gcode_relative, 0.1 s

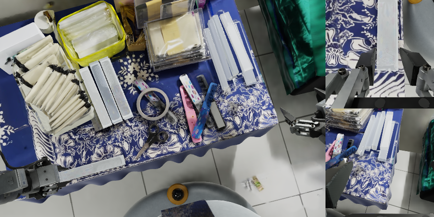R 290 -333 190, 76 23 -61, 27 -96 -2, 98. L 257 287 16, 3 -53 -84, -100 -5 0, 35. Camera 157 37 1153, 19 -5 -98, -24 -97 0

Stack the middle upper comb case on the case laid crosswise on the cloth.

T2 G91 G1 X-0.6 Y0.4 Z7.3 A0.1 B0.1 C0.2 S35.1
